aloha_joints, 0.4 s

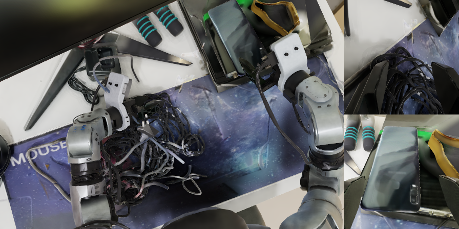R joints -31 -33 -26 -31 18 83 31, 339 -233 146, 83 19 -52, 21 -98 -1, 81. L joints -56 20 -9 24 -28 70 -42, 332 6 40, 20 -81 -56, -56 -56 62, 48. Camera 158 17 843, 16 -5 -99, -32 -95 0
[-0.970, 0.346, -0.162, 0.412, -0.480, 1.222, -0.738, 0.58, -0.535, -0.576, -0.450, -0.546, 0.307, 1.441, 0.535, 0.99]

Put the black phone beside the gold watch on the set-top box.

[-0.868, 0.589, -0.054, 0.053, -0.548, 1.327, -0.824, 0.59, -0.291, -0.648, -0.638, -0.566, 0.412, 1.135, 0.802, 1.00]
